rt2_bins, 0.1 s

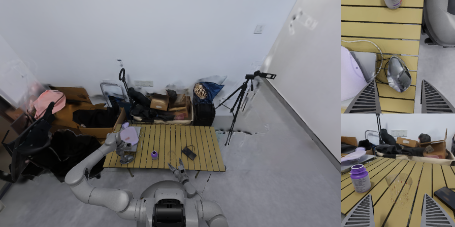R 429 -50 89, 86 34 -38, 37 -93 0, 109. L 468 403 142, 7 0 -100, -100 -5 -7, 96. Camera -103 10 1340, 67 -2 -74, 0 -100 2

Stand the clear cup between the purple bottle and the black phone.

0 128 128 128 128 128 128 22 128 128 128 128 128 128 47
